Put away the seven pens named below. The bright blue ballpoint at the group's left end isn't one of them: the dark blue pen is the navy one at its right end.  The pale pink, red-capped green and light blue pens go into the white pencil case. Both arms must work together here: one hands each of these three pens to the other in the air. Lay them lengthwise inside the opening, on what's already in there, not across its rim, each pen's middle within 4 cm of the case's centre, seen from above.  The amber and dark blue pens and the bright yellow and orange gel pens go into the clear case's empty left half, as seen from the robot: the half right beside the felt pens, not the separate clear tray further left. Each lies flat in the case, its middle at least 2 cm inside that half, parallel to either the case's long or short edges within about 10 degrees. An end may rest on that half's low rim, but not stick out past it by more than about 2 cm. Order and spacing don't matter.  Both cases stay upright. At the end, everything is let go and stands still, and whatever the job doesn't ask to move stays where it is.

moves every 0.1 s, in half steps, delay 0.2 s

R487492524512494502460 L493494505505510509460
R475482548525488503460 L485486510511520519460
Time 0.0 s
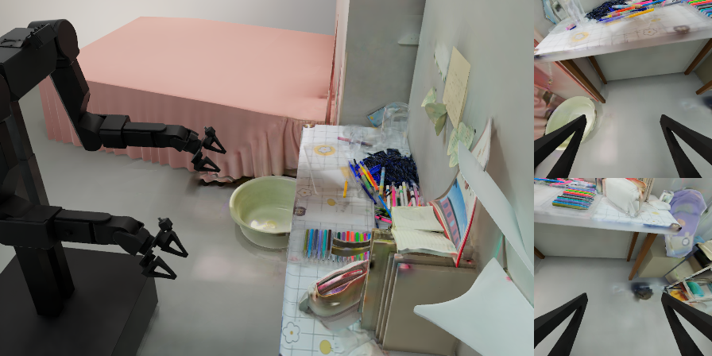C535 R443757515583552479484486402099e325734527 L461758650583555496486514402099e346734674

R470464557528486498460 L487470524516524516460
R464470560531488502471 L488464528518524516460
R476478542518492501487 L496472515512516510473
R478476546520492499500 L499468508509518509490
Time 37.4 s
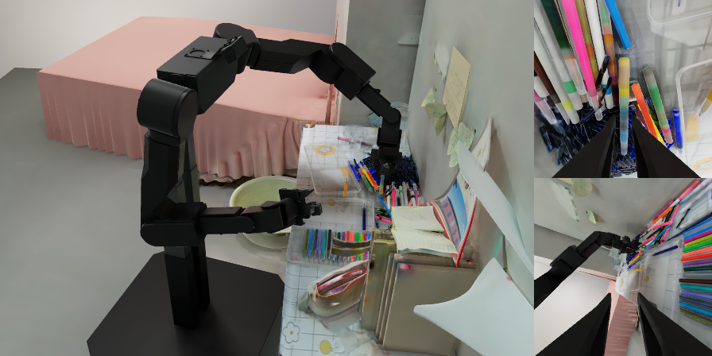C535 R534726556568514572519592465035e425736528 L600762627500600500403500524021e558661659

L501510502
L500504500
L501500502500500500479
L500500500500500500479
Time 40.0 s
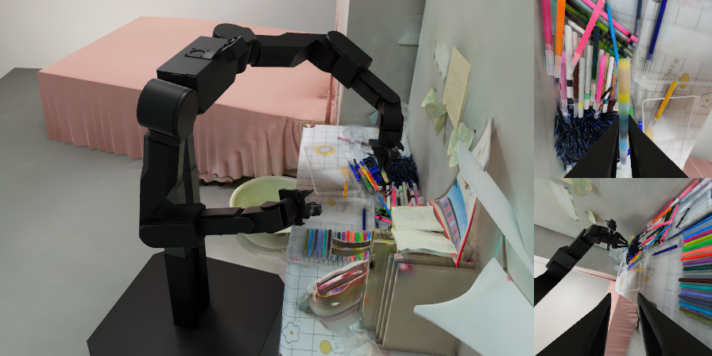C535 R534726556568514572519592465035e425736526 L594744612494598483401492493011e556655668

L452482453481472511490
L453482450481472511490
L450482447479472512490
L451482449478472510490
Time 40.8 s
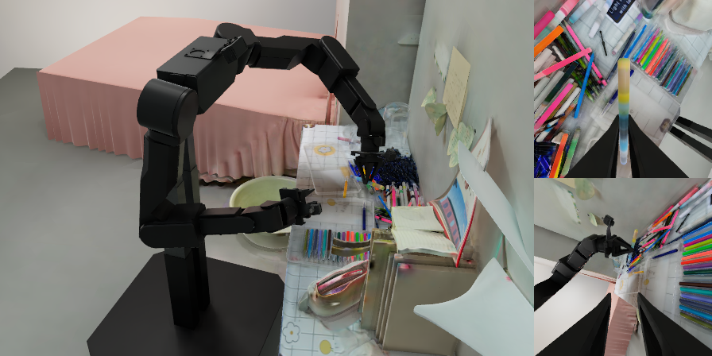C535 R535725556570512571520591464035e425736526 L579740591494589456415472456011e552660674

R528544558506510500500 L450480447479474512490
R527536548505508502500 L451478445479474512490
R516520533505504502500e511502509 L462480462486488507490
R507512519e507500489 L463482460487492505490
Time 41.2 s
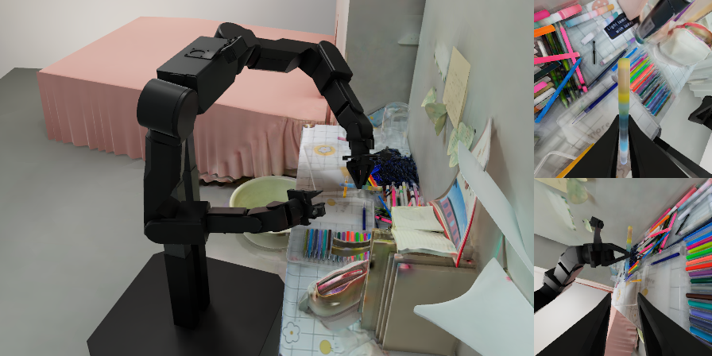C535 R542733565577508563520591464035e428737531 L572738581502582443432459439011e550666675

R499508509 L474482460487484506490
R501508497 L465484459488490508490
R504506499 L469482466489494504490
R504504501e505500479 L476484472489494504490
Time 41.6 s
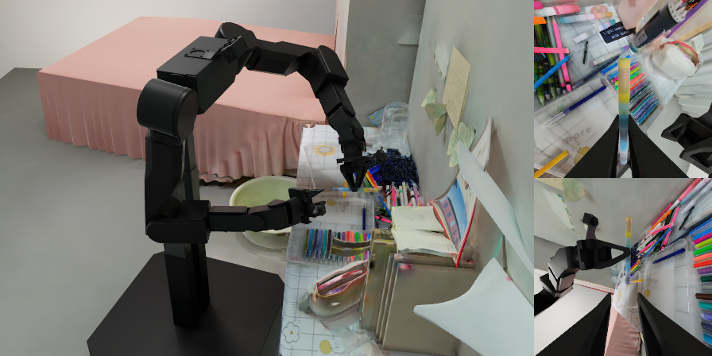C535 R543735568577508563519592466035e428737532 L568737576506578438440453435011e549669675

R504504501e506500475 L480486477491494505490
R500506500 L482488479493494504490
L481484477492496503490
R504500501 L480486479493496504490
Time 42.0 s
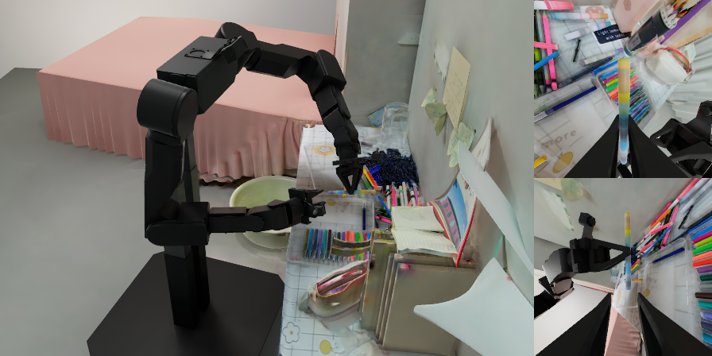C535 R543735568577508563518592466035e429737529 L564736571509575435447448433011e549672673

R504500501 L480488479491496505490
R504500501e506500485 L485488482492498503490
R504500501e506500485 L488490489
L493488492
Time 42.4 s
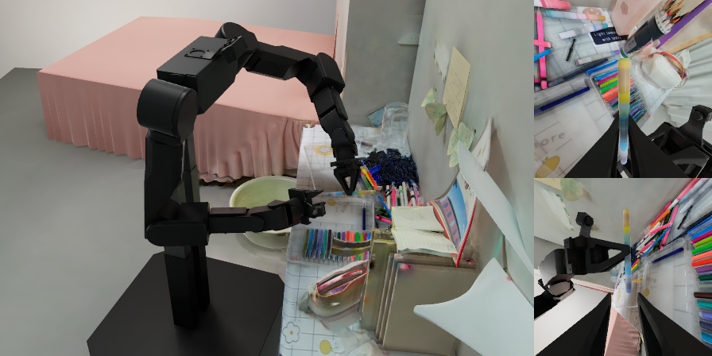C535 R543735568578508563518592466035e429736528 L563735569511573433450445433011e549674672

R504500499 L493488492
R504498499 L494490494
R504500499 L493490492
R504500499 L493490492
R504500499 L493490492
L493490492
L494490494
L494492496
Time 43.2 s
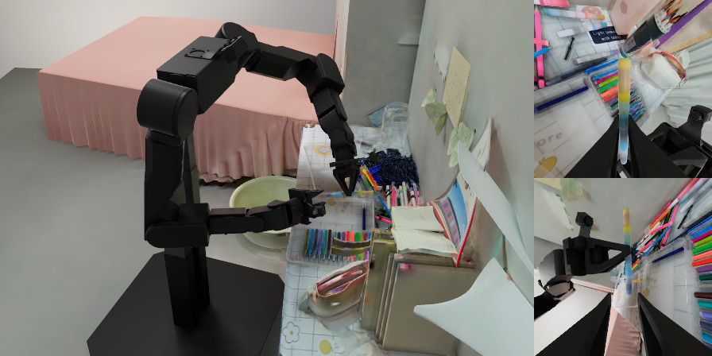C535 R543735568577508563518592466035e429736527 L562735568511573432451445433011e549675672

L497496497
L497496497
L497496499
L497496499
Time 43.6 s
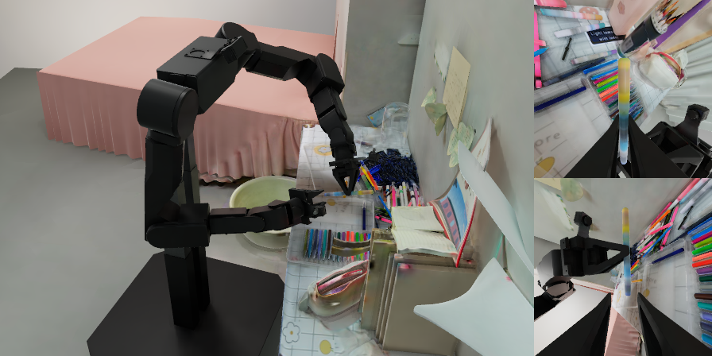C535 R543735568577508563518592466035e429736527 L562734568510572432451444433011e549675672

L497496499
L497496499
hold
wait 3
R508504510501508496500
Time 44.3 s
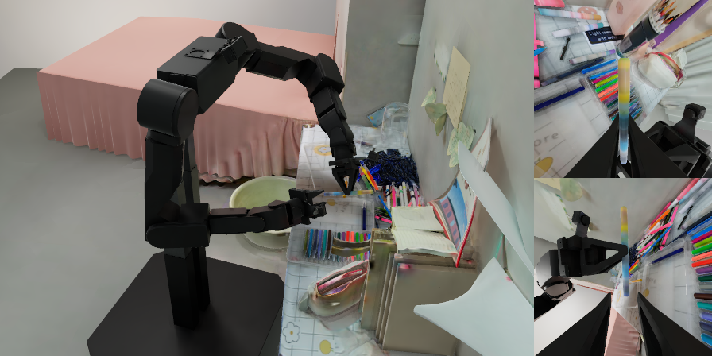C535 R543735568577508563518592466035e429736527 L561734567510572431451444434011e549675672

R517508519501518489500
R517512532502516493500
R514510540505510496500
R503510527e504500501
R503514520e508500487
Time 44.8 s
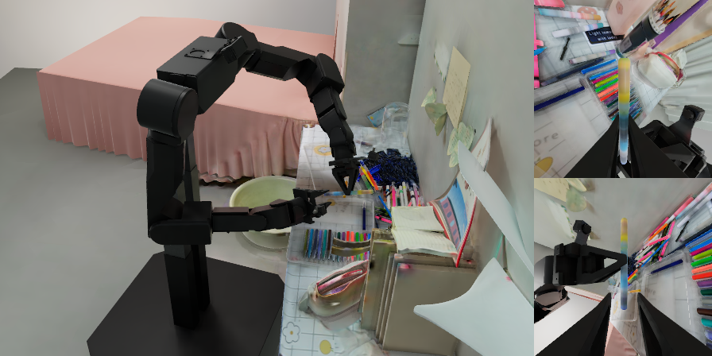C535 R547736569584504554520590462035e431737530 L561734567510572431451444434011e549675672

R504508518
R510506505
R511502507
R510504511
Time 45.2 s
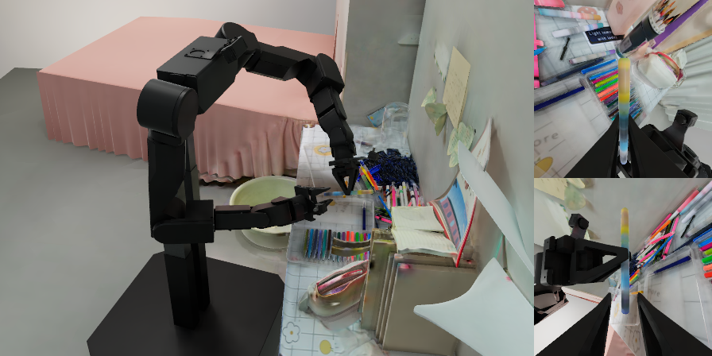C535 R549737573585502553520591464035e433737531 L561734567510572431451444434011e549675672

R511502513e519500483
R511498513e519500481
R501498510
R497508497
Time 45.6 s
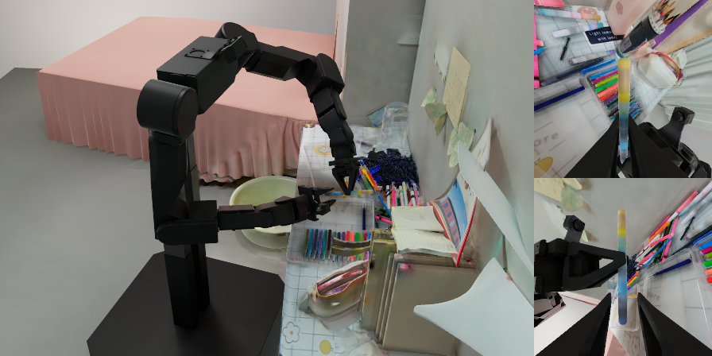C535 R552737574586503552519591463035e435737530 L561734567510572431451444434011e549675672

R494510496499500503465
R495508498499500503465
R495506498500500500480
R494502500500500500489
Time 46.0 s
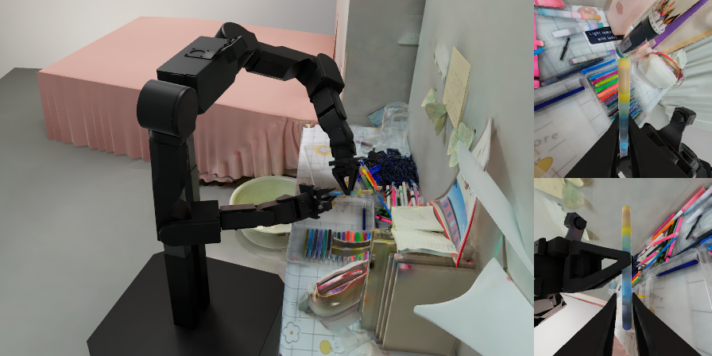C535 R553737575585502552520591463016e437737529 L561734567510572431451444434011e549675672

R494504500500500500490
R494502500500500500490
R494502500
R494502500
R494502500
R494502500
R494502500
R496502499
R496502499
R496502499
R496502499
R496502499
R496500499
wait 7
L502502499500500500514
L500502500500500500509
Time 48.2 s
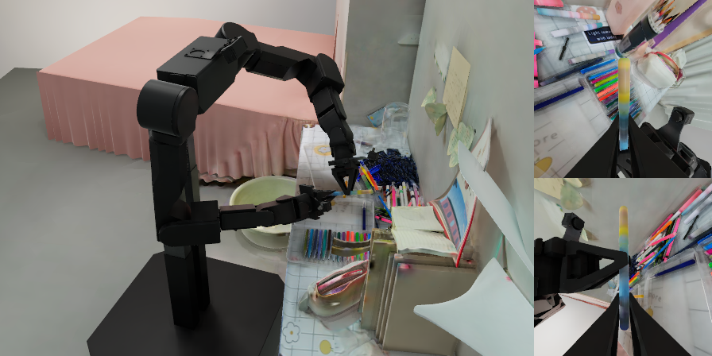C535 R552737575585503552520591463012e437737529 L561734567510572431450443434011e549675672

L503502501500500500507
hold
hold
hold
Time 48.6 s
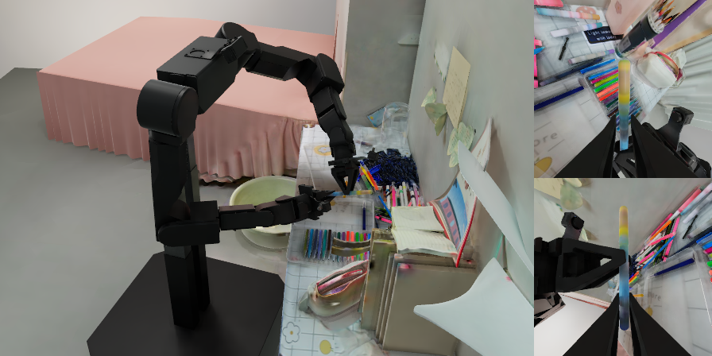C535 R552737575585503552520591463012e436737529 L561734567510572431450443434019e549674673

L501482521
L497462541
L506458559507506496500
Re507500483 L522464564512514492500
R501498485487498500490e507498464 L537486559515520488500
R494500470472492499490 L543514563522524490500
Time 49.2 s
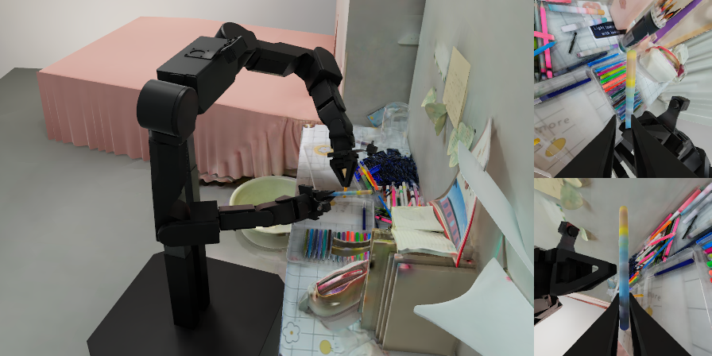C535 R552737575585503552520591463012e436737529 L560731574507574433450444433019e547671678

R499482449464494493490 L556530570526522491500
R501476447462494494490 L562526570526520489500
R502476470477496495490 L545516546516508492500
R504476469477496495490 L543516546516510492500
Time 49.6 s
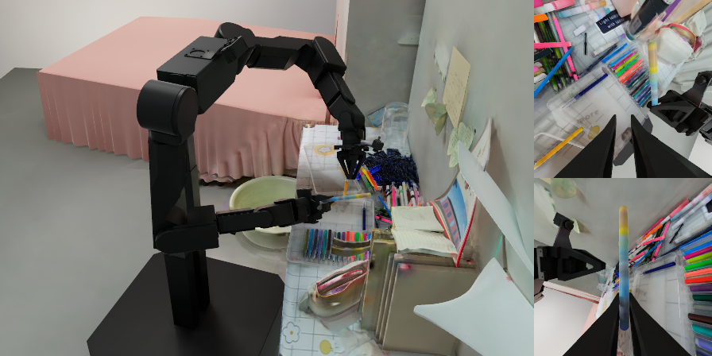C535 R550739569583514553519584449012e436736520 L566732585498583444432458440019e547663681

R500484462467492497490 L540518556522522490500
R501482466475496494490 L543512544514508493500
R501482461475496494490 L543512544514510493500
R498484465467494497490 L541520558523522492500
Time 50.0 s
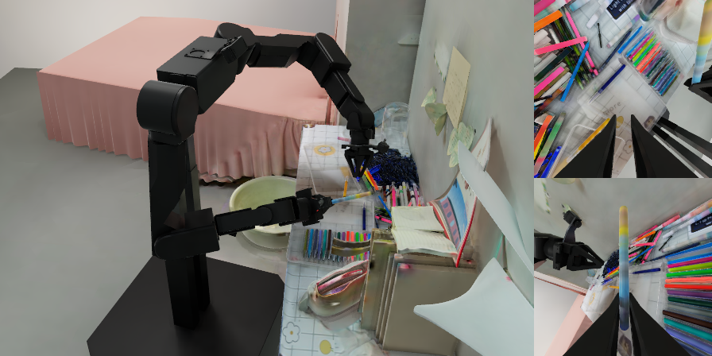C535 R549737562581523553522573435012e437734512 L573735593496589455422469445019e548660681

R503482467475496496490 L543514544516510492500
R503478465477496495490 L543512538514510493500
R498484463470494498490 L540516548521524493500
R501484466475496496490 L538512538514512493500
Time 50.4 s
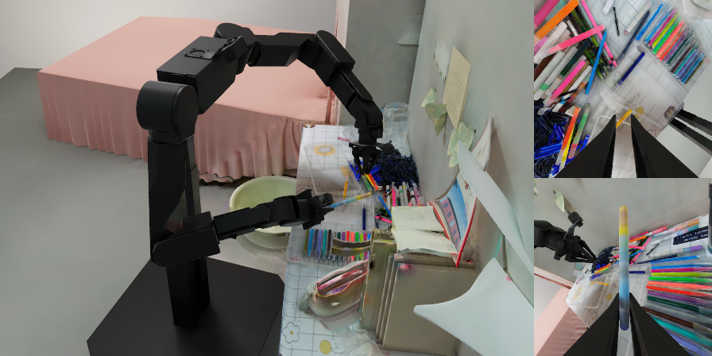C535 R548736556580532551524561424012e438732504 L578739602495594466415478452019e549658680

R502482463475496496490 L540512531514512493500
R497486461467494497490 L536518538521526493500
R501484466475496496490 L534512526513514494500
R500484464475496496490 L538510529513512494500
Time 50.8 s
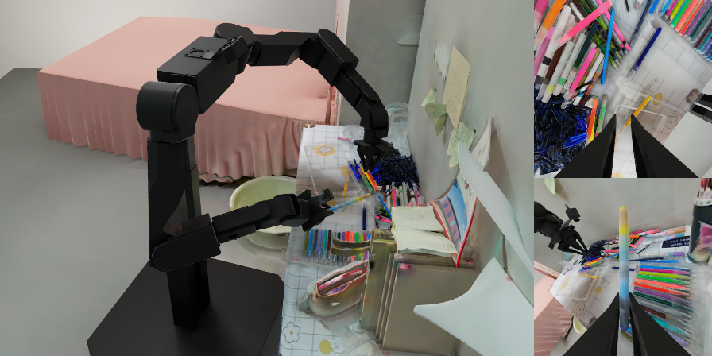C535 R547736549578541547527546415012e439729498 L584743612495598479408487463019e550656679

R497486461467492497490 L540516543520524491500
R496484444461492497490 L547520545522522490500
R498484439459494497490e506470451 L542516536519518493500
R494484447461492497490 L528520520511512494500
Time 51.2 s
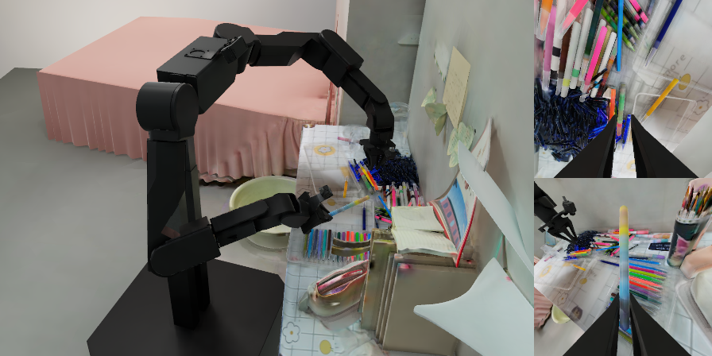C535 R546735543576549542530531410012e440726491 L589746619497599490404494474019e552656676

R494484447463492496490 L517524507507506496500
R494486439460494495490 L503530501
R492488441461494497490 L496534495
R490490446461492499490 L492532494
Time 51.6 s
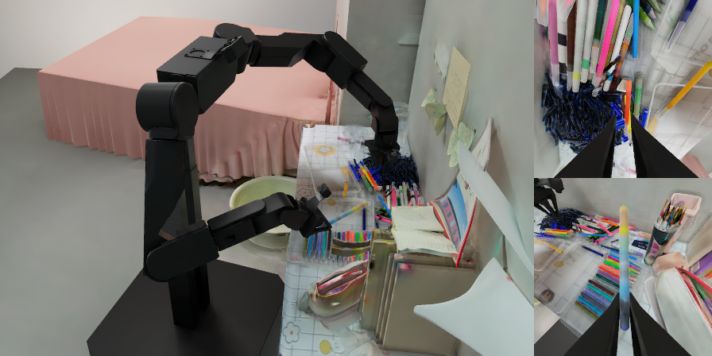C535 R544734530575560529535501406012e440719480 L596750626501600499402501482019e554656672

R492488441461492497490 L494526496
R489490438461494497490 L496522495
R489492438461494499490 L494522496
R488494441461492499490 L494524496
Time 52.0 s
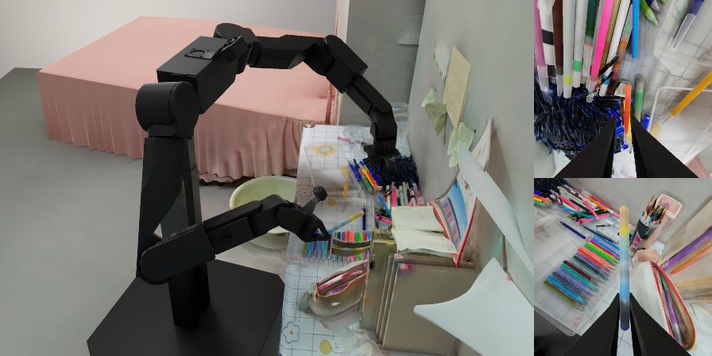C535 R541734518574566515540476411012e438711471 L595755625500600499401500483019e554659670

R489492438461492497490 L494524494
R487494439461494499490 L496516493
R487492439461494499490 L496508493
R489492443461492499490 L500504494
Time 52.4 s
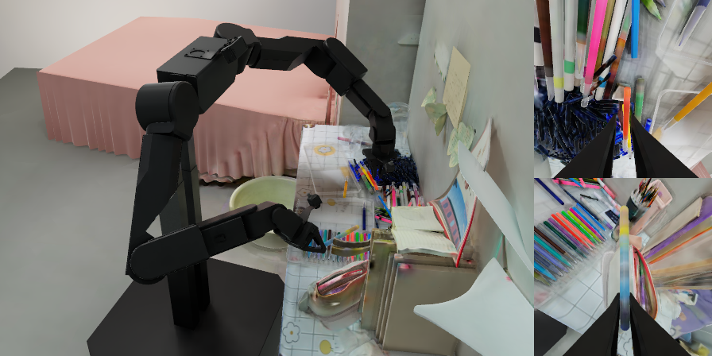C535 R538734506573568500544453423012e436703464 L594759626500600500401500483019e554661669

R489494443463492498490 L500504494
R496494463478496497490 L500504494
R504504469482498498490 L498504494
R512510473482496498490 L498504494
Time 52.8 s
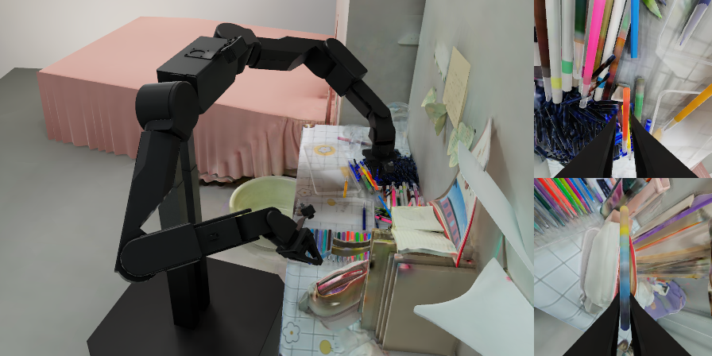C535 R535734496574566488547437438012e433697459 L594759626500600500401500483019e554661669

R510516467484498501490 L497504492
R509506471487502500490 L498504494
R512506481494502500490 L498504494
R517508488 L498504494
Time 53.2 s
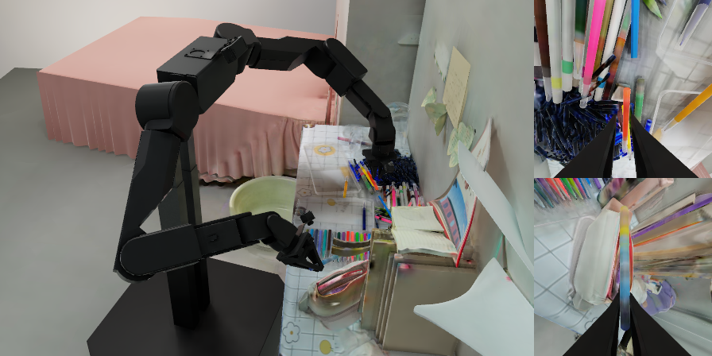C535 R535736492575564483548430447012e433695459 L594759626500600500401500483019e554661669

R519510487 L497504492
R518510492495500498490 L498504494
R518510498 L498504494
R520510504 L498504494
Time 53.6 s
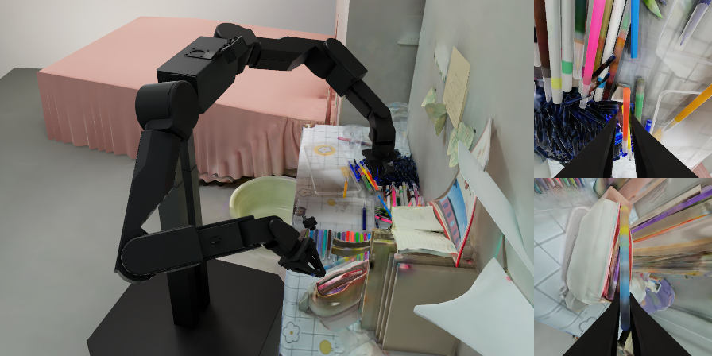C535 R536738488574565481548429448012e434695458 L594759626500600500401500483019e554661669

R521506505 L498504494
R517502507 L498502494
R515500506 L499502496
R513500508 L499502496
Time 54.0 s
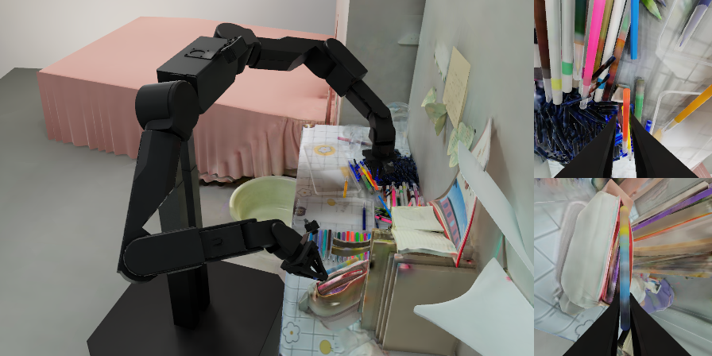C535 R538740487574564480548428450012e435695459 L594759625500600500401500483019e555661669

R513498508
R511498509
R511498509
R511498509
R511498509
R511498509
R508498506
R506498500
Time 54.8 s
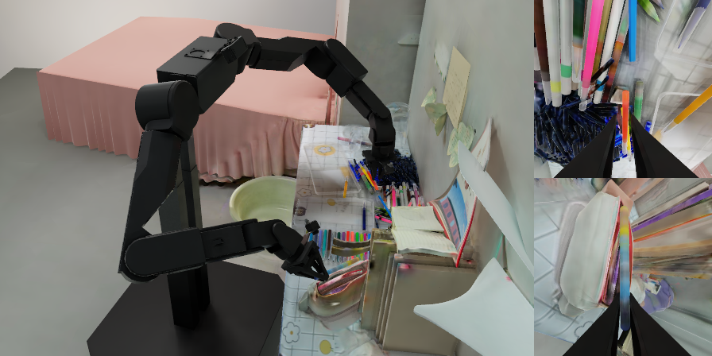C535 R539740488574564480548428450012e436696459 L594759625500600500401500484019e555661668

hold
hold
hold
hold
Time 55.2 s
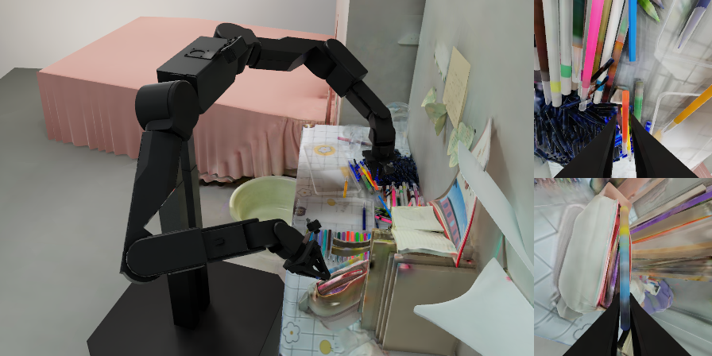C535 R539740488575563480548428450012e436696459 L594759625500600500401500484019e555661668

R504506499 L500506500
R505510496 L500510500
R504512494500498500490 L500512500
R505512496 L500512500
R506514492 L501512502
R504510494 L501508502
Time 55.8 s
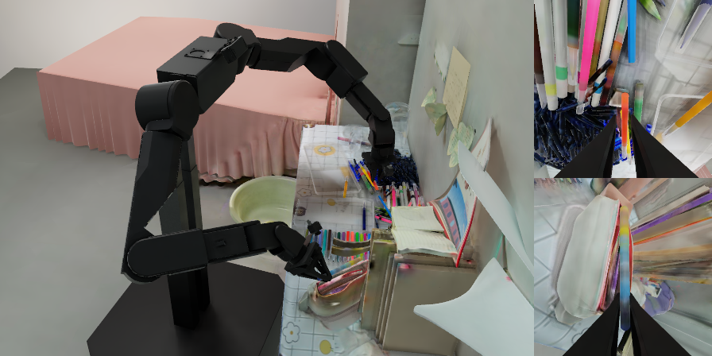C535 R540741488575563481548428450012e437697459 L594761624500600500401500484019e555662667

R506510498 L501508502
R508510497 L503510501
R506510500 L503510501
R505512496 L501510502
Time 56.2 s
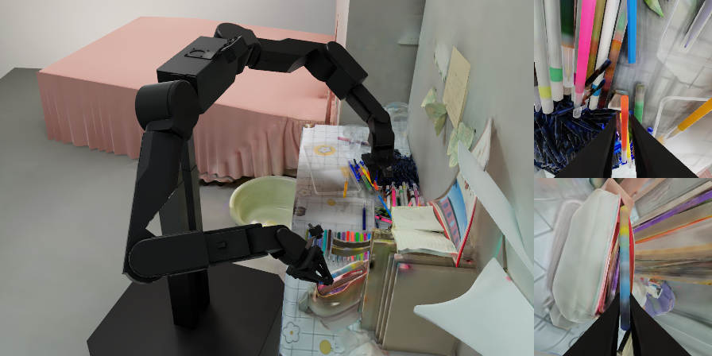C535 R542743487575563481548428450012e437698460 L593763624500600500401500484019e555663667

R506512498 L503508501
R506510498 L501508502
R502504499 L503504501
hold
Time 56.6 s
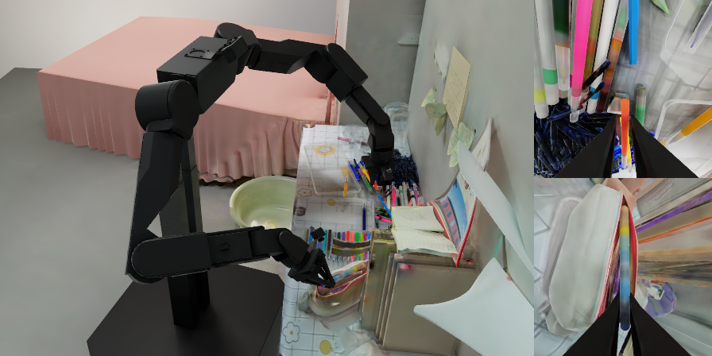C535 R543745487575563481548428450012e438699461 L593765625500600500401500484019e555664666

R499500498500500500514 L503500501499500498481
R499500498498500501508 L503500501499500498481
R500500500500500500506 L500500500500500500492
L500500500500500500493
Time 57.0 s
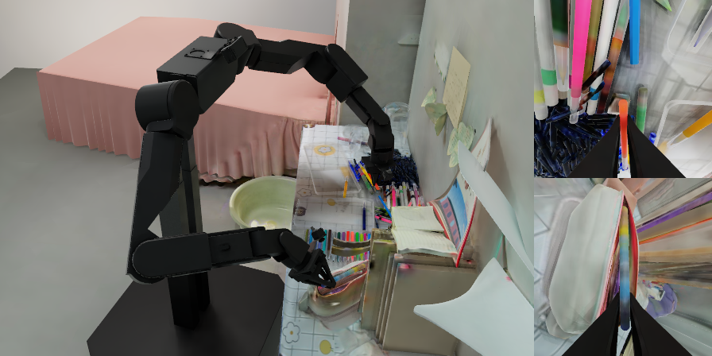C535 R543745487575563481548428450016e439699461 L594765625500600500401500485008e555665665

L500500500500500500493
hold
hold
R488484502 L510490499
